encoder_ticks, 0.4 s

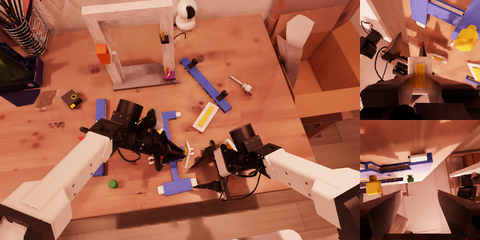R joints 17 102 47 -16 -59 -60, 263 -73 64, -8 88 -48, -99 -2 13, 54. L joints -28 119 89 -41 59 32, 322 -35 123, -26 -83 -49, 85 5 -52, 15. Camera 152 -4 752, 40 -7 -91, -16 -99 0
2236,3206,2581,1869,1378,1365,54,1733,3399,3055,1587,2717,2417,15

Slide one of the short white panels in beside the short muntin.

2278,3224,2522,2007,1419,1358,55,1721,3414,3135,1445,2615,2279,0
